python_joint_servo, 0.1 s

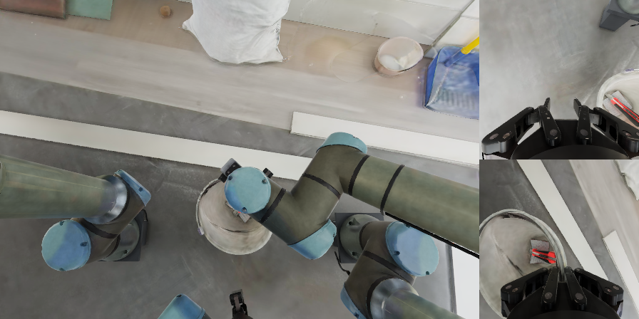R joints 144 -95 129 -123 -100 187, 152 -48 234, 13 -12 -98, 73 -66 17, 5. L joints -39 -91 122 -122 -90 -53, -167 -9 251, 0 0 -100, 97 25 0, 56. Camera 79 1 884, 24 0 -97, 1 -100 0
right.servo_j([2.516, -1.653, 2.244, -2.145, -1.739, 3.267])
right.gripper.move(0.005)
left.servo_j([-0.682, -1.587, 2.126, -2.125, -1.579, -0.920])
left.gripper.move(0.056)

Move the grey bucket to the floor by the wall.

right.servo_j([2.481, -1.634, 2.218, -2.134, -1.738, 3.300])
right.gripper.move(0.000)
